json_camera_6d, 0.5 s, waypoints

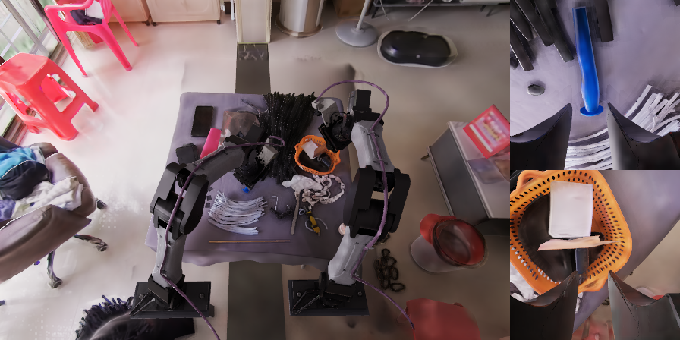R 262 -89 928, -23 -1 97, 78 -60 18, 29. L -25 50 962, 18 34 92, 72 59 -36, 33. Camera 886, -1 -51 -86
{"right": {"position": [0.262, -0.089, 0.928], "rotation": [-0.582, -0.801, -0.142, 0.781, -0.599, 0.179], "gripper": 0.029}, "left": {"position": [-0.025, 0.050, 0.962], "rotation": [0.667, -0.732, 0.140, 0.723, 0.589, -0.361], "gripper": 0.033}}

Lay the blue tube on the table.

{"right": {"position": [0.262, -0.088, 0.929], "rotation": [-0.581, -0.802, -0.139, 0.781, -0.598, 0.180], "gripper": 0.028}, "left": {"position": [-0.023, 0.056, 0.972], "rotation": [0.661, -0.736, 0.143, 0.729, 0.587, -0.351], "gripper": 0.034}}
